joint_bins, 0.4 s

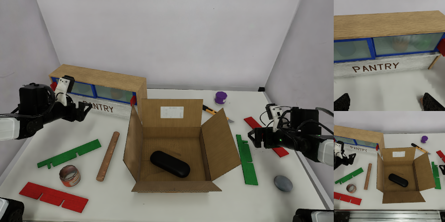R joints -1 65 30 -7 -11 -5, 324 -366 120, 74 19 -65, -20 98 6, 95. L joints -8 77 38 14 12 5, 398 311 179, 86 -32 -41, -35 -94 0, 91. Camera -183 -18 678, 74 0 -67, 2 -100 2

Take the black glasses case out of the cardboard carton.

123 123 139 103 107 102 255 114 139 158 108 135 143 243
